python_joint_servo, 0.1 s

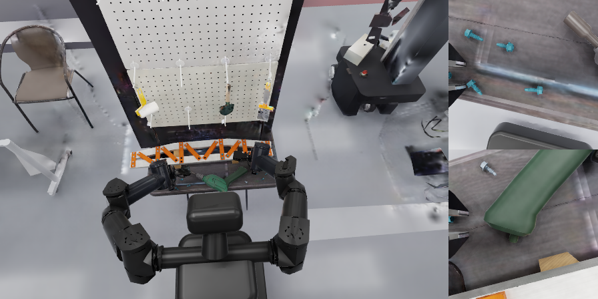R joints -64 -18 105 -43 -28 31 44, 521 -220 23, 1 4 -100, 97 -23 0, 19. L joints -55 35 -91 -74 14 47 -43, 454 246 17, 1 -3 -100, -98 -22 -1, 20. Camera -129 -26 1452, 49 -2 -87, -5 -100 -1
right.servo_j([-1.121, -0.316, 1.837, -0.747, -0.496, 0.547, 0.773])
right.gripper.move(0.019)
left.servo_j([-0.963, 0.613, -1.589, -1.291, 0.243, 0.812, -0.757])
left.gripper.move(0.020)

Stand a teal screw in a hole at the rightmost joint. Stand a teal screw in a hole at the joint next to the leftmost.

right.servo_j([-1.104, -0.302, 1.840, -0.716, -0.494, 0.533, 0.779])
right.gripper.move(0.020)
left.servo_j([-0.960, 0.614, -1.589, -1.289, 0.242, 0.809, -0.754])
left.gripper.move(0.017)
